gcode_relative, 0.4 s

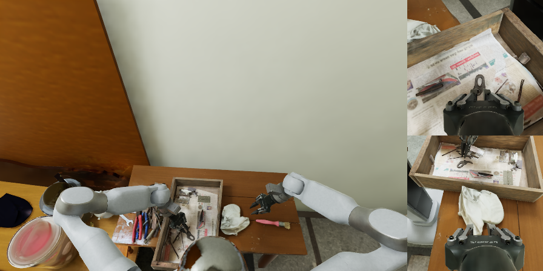R 403 -209 154, -4 48 -87, 100 8 0, 30. L 312 122 45, -25 -43 -87, -86 50 0, 13. Camera -49 13 1200, 68 4 -74, 6 -100 0

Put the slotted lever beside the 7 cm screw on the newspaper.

T1 G91 G1 X0.0 Y0.0 Z0.0 A0.0 B0.0 C0.0 S29.9
T2 G91 G1 X-5.5 Y-8.3 Z-8.2 A0.0 B0.0 C0.5 S37.6
